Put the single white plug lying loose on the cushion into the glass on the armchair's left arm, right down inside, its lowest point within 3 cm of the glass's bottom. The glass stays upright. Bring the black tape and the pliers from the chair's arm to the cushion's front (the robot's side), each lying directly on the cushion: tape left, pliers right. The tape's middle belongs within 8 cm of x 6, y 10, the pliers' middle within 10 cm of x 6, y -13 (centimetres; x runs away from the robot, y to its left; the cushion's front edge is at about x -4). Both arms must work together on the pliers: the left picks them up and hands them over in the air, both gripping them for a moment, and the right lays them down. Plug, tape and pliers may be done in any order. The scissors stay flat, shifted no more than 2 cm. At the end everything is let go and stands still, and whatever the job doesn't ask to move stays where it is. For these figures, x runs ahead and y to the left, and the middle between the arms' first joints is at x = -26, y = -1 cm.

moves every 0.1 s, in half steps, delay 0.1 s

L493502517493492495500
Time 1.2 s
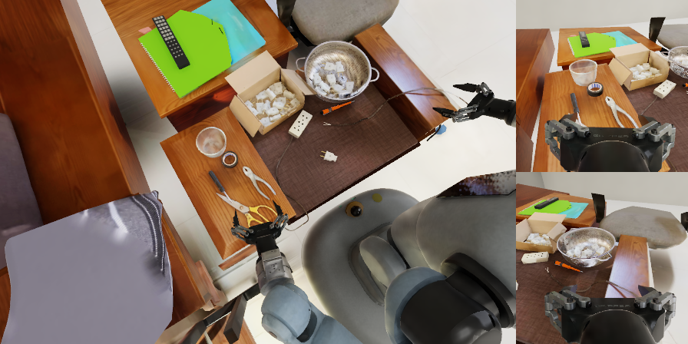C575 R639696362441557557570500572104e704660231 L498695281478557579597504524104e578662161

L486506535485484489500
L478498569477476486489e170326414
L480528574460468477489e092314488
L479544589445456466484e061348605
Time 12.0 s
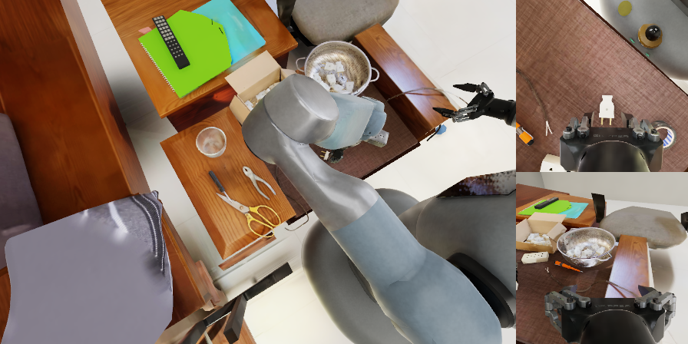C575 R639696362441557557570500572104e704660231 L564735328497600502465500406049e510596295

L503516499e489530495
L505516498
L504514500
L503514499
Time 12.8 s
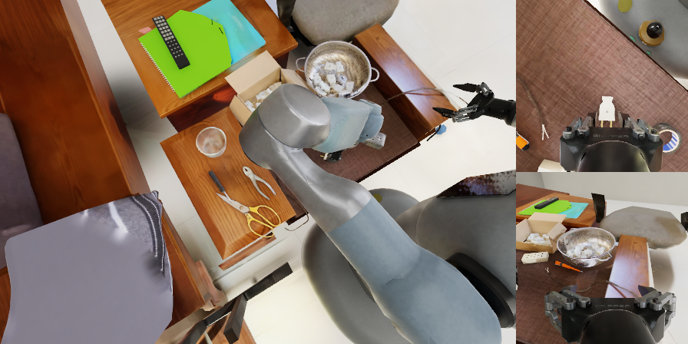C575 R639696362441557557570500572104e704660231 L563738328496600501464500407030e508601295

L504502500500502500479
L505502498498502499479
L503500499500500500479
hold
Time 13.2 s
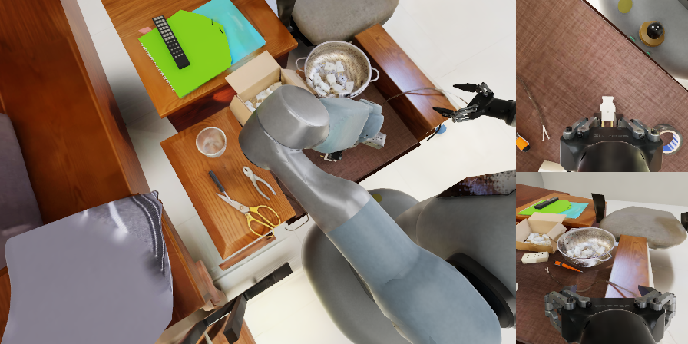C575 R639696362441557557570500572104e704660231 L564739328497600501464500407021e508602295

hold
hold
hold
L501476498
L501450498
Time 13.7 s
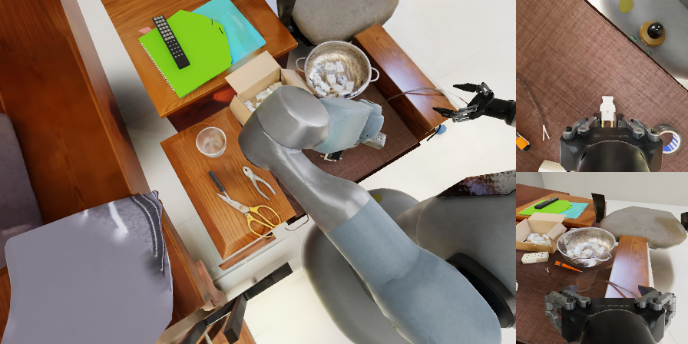C575 R639696362441557557570500572104e704660231 L564738327497600501464500407021e508601294

L493414506
L486396507502502501490
L461396510503506499490e462434445
L442406509501508498490e455442432
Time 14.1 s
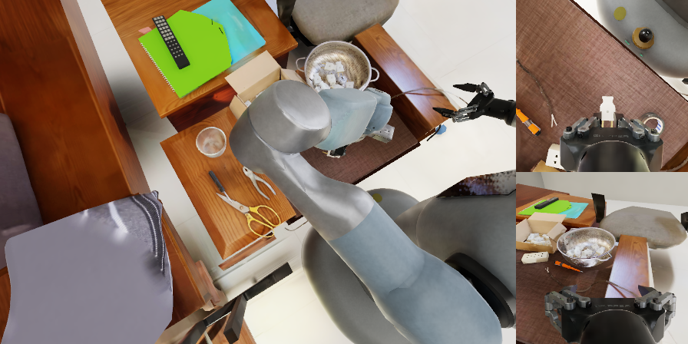C575 R639696362441557557570500572104e704660231 L562722327497600501463499407021e505591289

L417428507501506498490
L406444509502508501490
L392460505502508501490
L391466507502508501490
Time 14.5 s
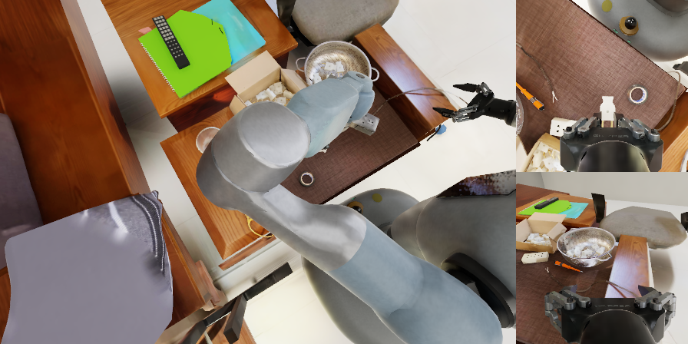C575 R639696362441557557570500572104e704660231 L546709327499600500456500410021e496582275

L386468509500508500490e461496428
L388468510500508500490e463506431
L390468511503506499490
L390468509502508501490
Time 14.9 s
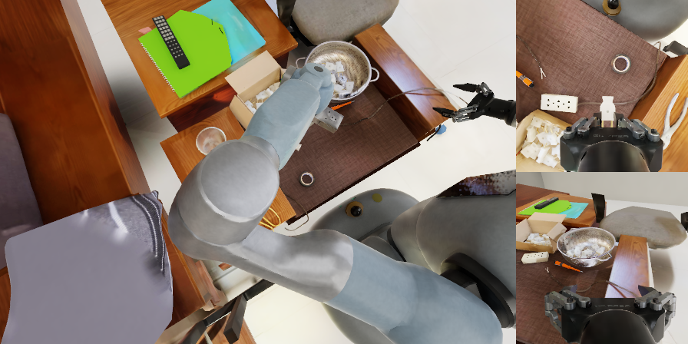C575 R639696362441557557570500572104e704660231 L525704328500600500449500414021e488580261

L386468509500508500490
L388466510500508500490e480512453
L383468510502506501490e480520455
L390472511503506499490
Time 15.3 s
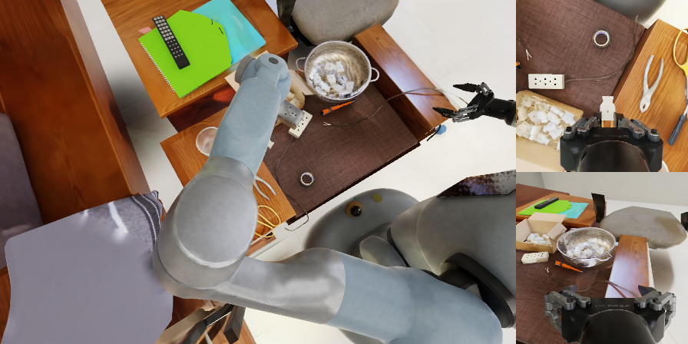C575 R639696362441557557570500572104e704660231 L503698328500600499443499418021e485581251

L389482508502506501490
L385486507502506501490
L387496506500504500490
L387504506500502500490e488538497
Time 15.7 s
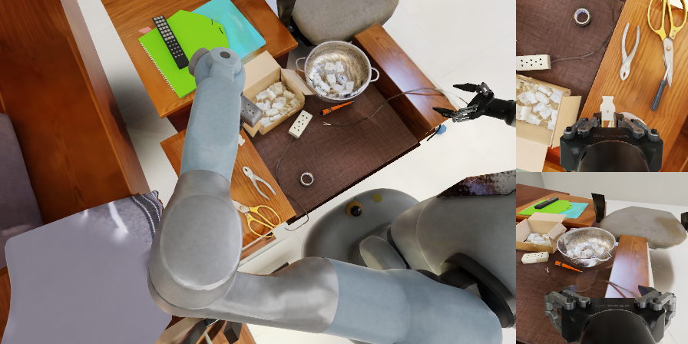C575 R639696362441557557570500572104e704660231 L482694329501600499437500422021e482584247

L410506504502502501490e490538498
L434504503
L468500504
L485498505
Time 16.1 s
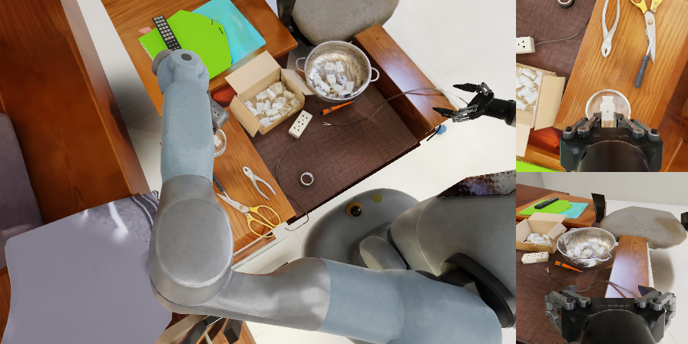C575 R639696362441557557570500572104e704660231 L466696329501600500436500423021e481589246

L498498504
L498498504
L498498504
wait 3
L500520500
L500540500
L503558497
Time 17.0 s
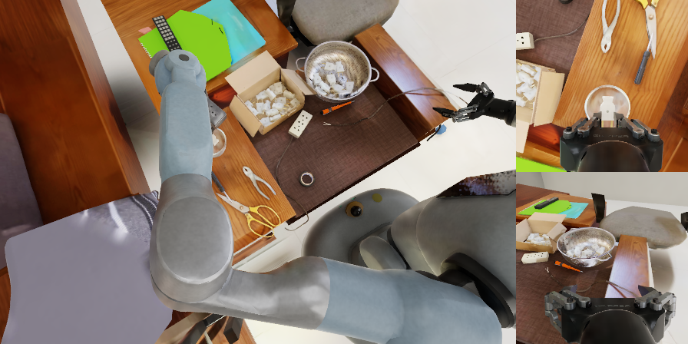C575 R639696362441557557570500572104e704660231 L465698330500600501436501423021e481590247

L503554497
L503538497
L500530500
L501528503
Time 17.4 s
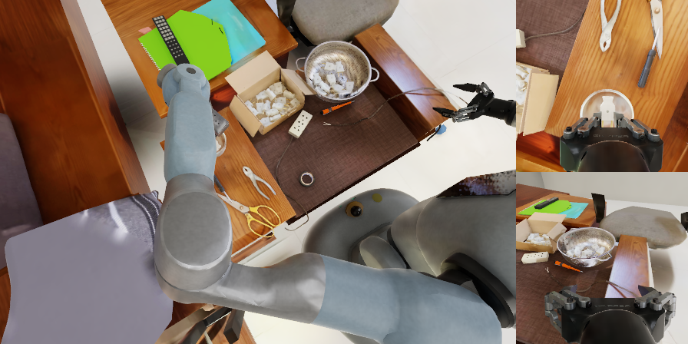C575 R639696362441557557570500572104e704660231 L465707330501600500436501423021e481594249

L503528499
L503522499
L500512500
L499510502
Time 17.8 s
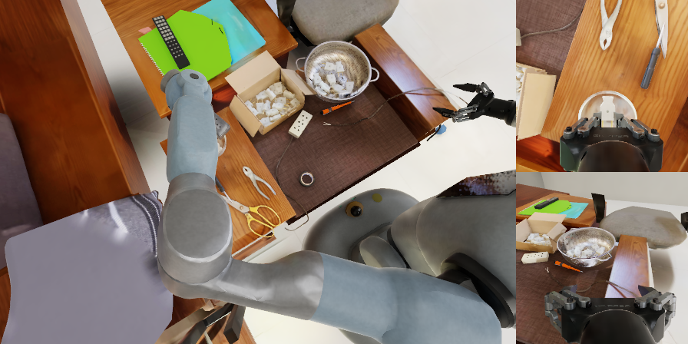C575 R639696362441557557570500572104e704660231 L465711329501600500436500423021e480596250

L499510502
L502514501
L500514500
L500514500
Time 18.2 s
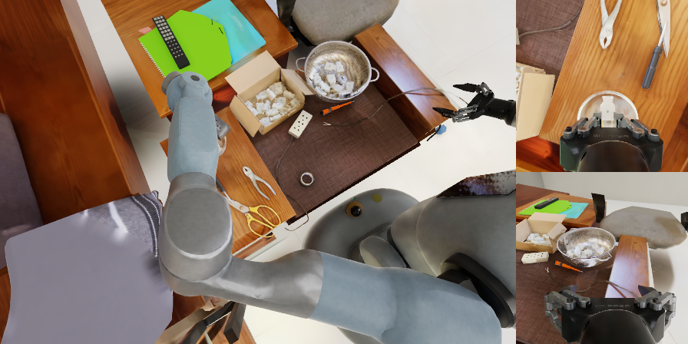C575 R639696362441557557570500572104e704660231 L465713330501600500436500423021e480597251

L500510500
L502506501500500500514
L502502501500500500513
L501500503500500500511
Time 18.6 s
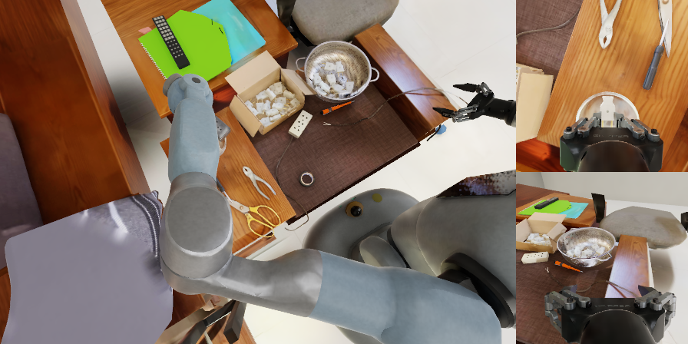C575 R639696362441557557570500572104e704660231 L465715329501600500436500423026e480598251

hold
hold
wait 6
L500478500
L500454500
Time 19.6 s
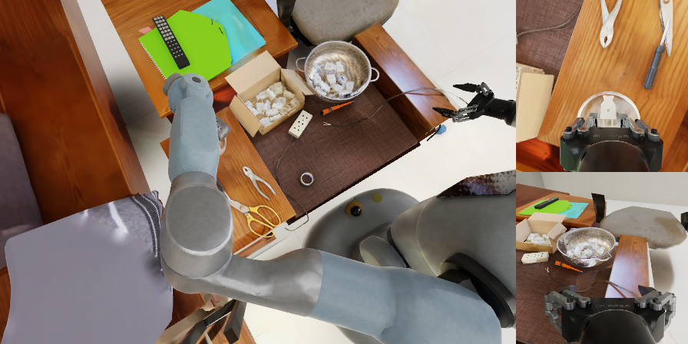C575 R639696362441557557570500572104e704660231 L466715330501600500436500423033e481597251

L499420502
L499402502
L522416483
L546440463502504501500e492480434
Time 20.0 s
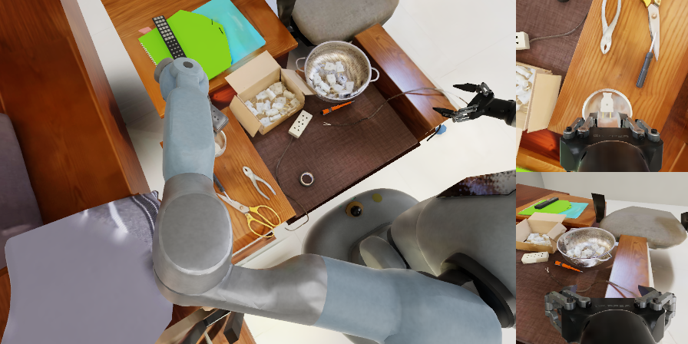C575 R639696362441557557570500572104e704660231 L466700329501600500436500423033e480592247

L572478441500508500500e488500424
L585500440502510501500
L591510436500512500505
L588512432499512497505
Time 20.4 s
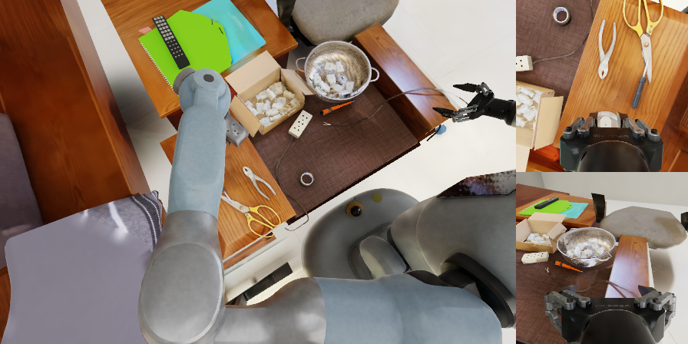C575 R639696362441557557570500572104e704660231 L479696318499600500434500425033e479590233

L586512432501510498509
L585514431500508500506
L585514435500510500508e498524447
L580512438500510500506e500528452
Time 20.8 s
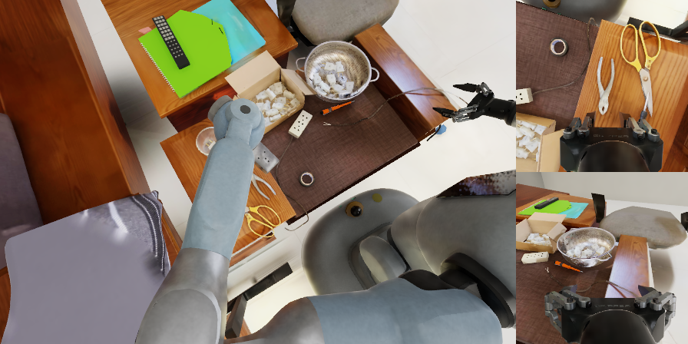C575 R639696362441557557570500572104e704660231 L494699305499600500430500429042e478592222

L564512450501508498506
L549508466499506497500
L525504482
L510502491
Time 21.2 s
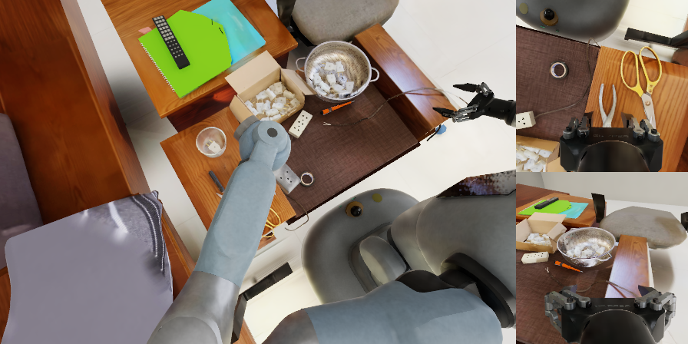C575 R639696362441557557570500572104e704660231 L505701297500600500427500432049e478596215

hold
hold
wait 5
L505518493
L512534486
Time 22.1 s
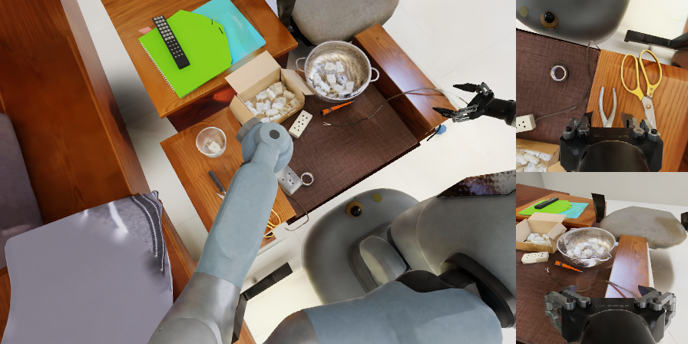C575 R639696362441557557570500572104e704660231 L506701296500600500427500432049e478596215

L520546478
L519546480
L516536483
L512530487
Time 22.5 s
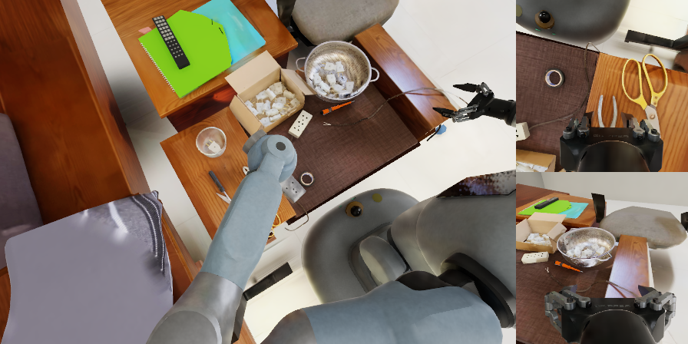C575 R639696362441557557570500572104e704660231 L508709292500600500427500432049e478598215

L507526494
L504524495
L503518499
L500514500
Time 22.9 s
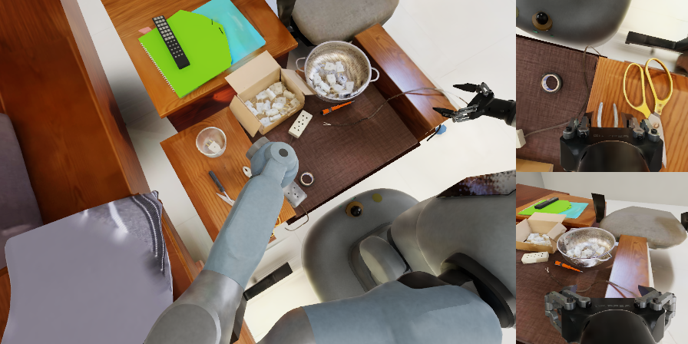C575 R639696362441557557570500572104e704660231 L510714291500600500427500432049e478600216

L499514502
L499514502
L500514500e500514500
L498514499e498514499
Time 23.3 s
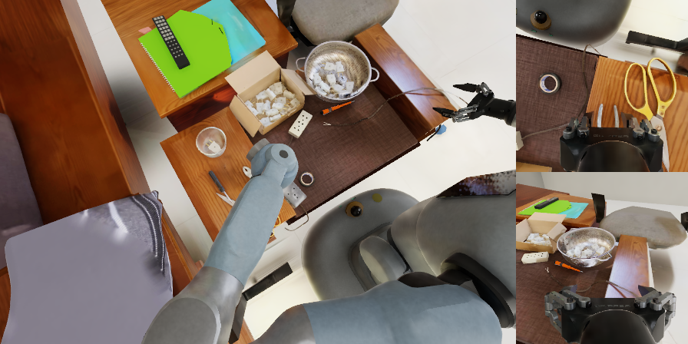C575 R639696362441557557570500572104e704660231 L510717291500600500427500432049e478600217

L497510501
L498504504502498501460
L498500504502500501460
L502500501500500500461
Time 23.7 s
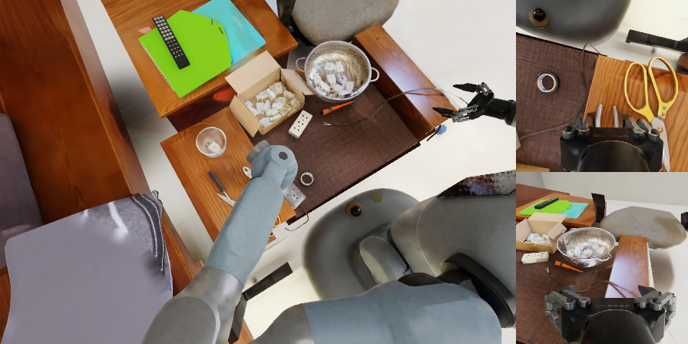C575 R639696362441557557570500572104e704660231 L510718291500600500427500432032e477602217

L502500501500500500476
L502500501500500500476
L502500501500500500476
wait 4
R479494493500486496500 L501470503
R460486488497474492500 L503442503500502500490
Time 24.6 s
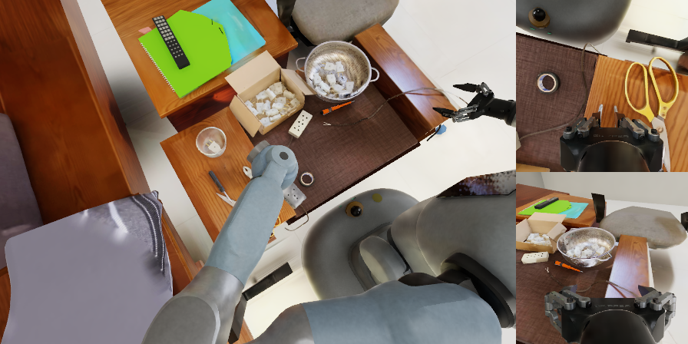C575 R639696362440557556568500573104e707660233 L510718290500600499427500432025e477602218

R433476483496458488500e599476612 L524430531507526503490
R416470478495446485500e614466655 L548436552511548505490
R409472474497440481500 L568456560513560505490
R410474476497442481500 L571472564516562504490e495500559
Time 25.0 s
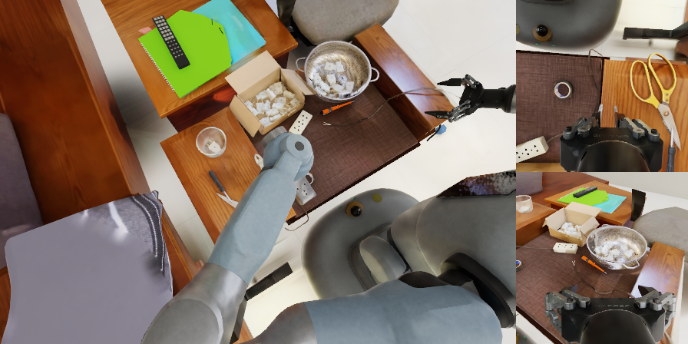C575 R625691357431565533542498591104e724654257 L517706297499600503414501450025e478599220

R410476476497442481500e578374742 L575482559514562502490e497508555
R415486476498442478500e533362745 L575488559514562502490
R416490478502442479490 L573492558517562501490
R415492480504442480490 L574496556518560499490
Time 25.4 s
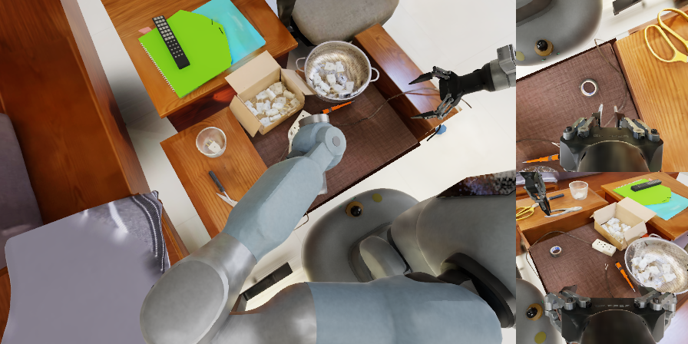C575 R605686351433574502500498600103e733629304 L532703309501599515400502493025e477599232

R420498484507444479484 L573500554519558495490
R417506487507442473490e276204687 L572502556520558493490
R395510481510434471484e249306654 L567506553520556493490e507486540
R385510470509432478488e262396612 L559504552521554496490
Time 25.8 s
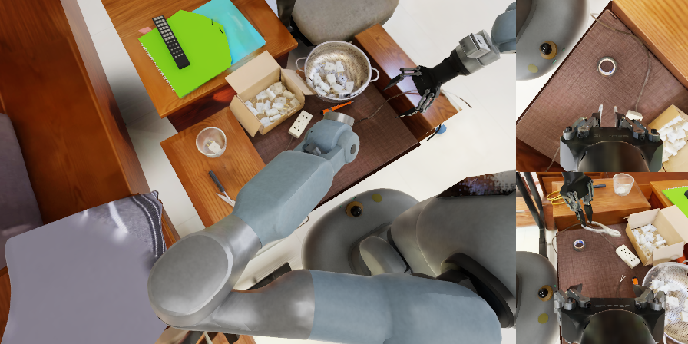C575 R590685347447582481462496593086e709580341 L548703321514595527407503537025e478601239

R400510474508440481482 L542504541517540496490
R413508486509448482488 L533504531510528496490
R428504492509460489487 L514502519505514498490e510462528
R445504497507470492492 L499502508e512450524
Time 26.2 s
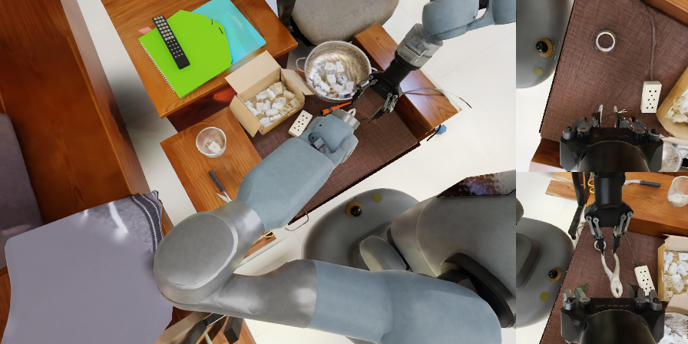C575 R571686341470590468427500569067e669566356 L558704328526591531421501561025e479600245

R473504502504486495495 L488498504
R488500504e490508504 L491498505
Re507510505 L496498505
L496498505
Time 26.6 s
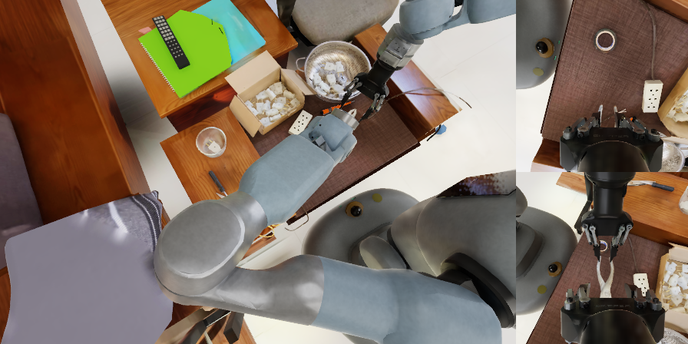C575 R566687340475591468421500561061e659565357 L557704328526591531421501562025e480595248

L496498505
L497498503
hold
hold
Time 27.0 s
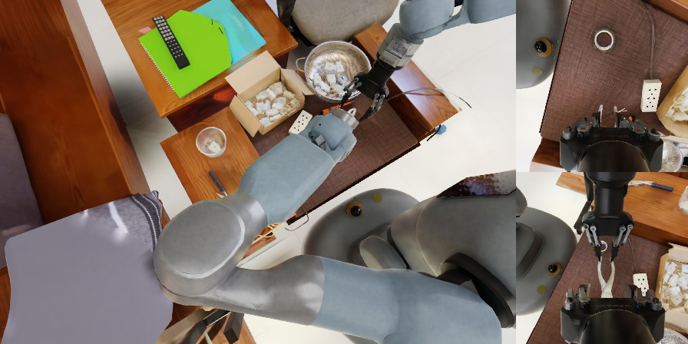C575 R566687340475591468421500561061e659566357 L557704329526591532421501562025e480594248

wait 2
R494518493
R490536487
R489548480498498499491
R487550479498498499491
